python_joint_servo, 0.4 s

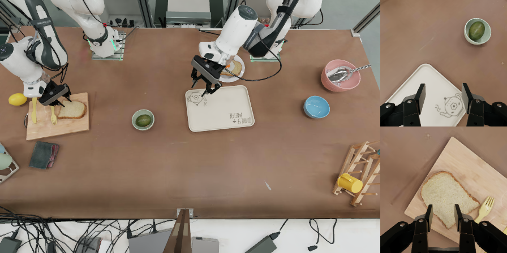R joints -13 -3 -1 -151 10 153 -69, 433 -633 119, 9 5 -100, 71 -71 3, 38. L joints -22 2 -22 -126 -10 156 5, 458 56 290, 27 -40 -87, -68 -72 12, 56. Camera 884 8 1035, -33 1 -95, 0 100 1
right.servo_j([-0.234, -0.055, -0.020, -2.640, 0.173, 2.670, -1.197])
right.gripper.move(0.038)
left.servo_j([-0.386, 0.041, -0.390, -2.205, -0.176, 2.726, 0.085])
left.gripper.move(0.056)

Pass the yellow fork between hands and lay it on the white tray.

right.servo_j([-0.294, -0.069, -0.094, -2.638, 0.251, 2.673, -1.196])
left.servo_j([-0.388, 0.057, -0.391, -2.196, -0.165, 2.739, 0.087])
